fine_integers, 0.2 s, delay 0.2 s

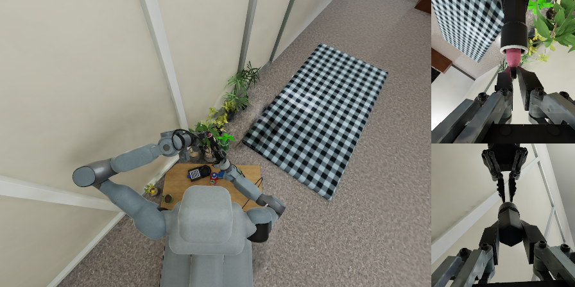R 428 -11 637, 38 38 85, -17 -87 46, 26. L 458 22 710, 58 -48 -66, 16 86 -49, 9. Camera -4 -20 1557, 42 -1 -91, 2 -100 2
42795,-1079,63654,4888,6407,27673,2584,45808,2226,71009,-212,23932,-7016,930

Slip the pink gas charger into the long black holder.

42782,-1059,63648,4893,6415,27674,0,45442,1829,70133,-200,23945,-7010,0
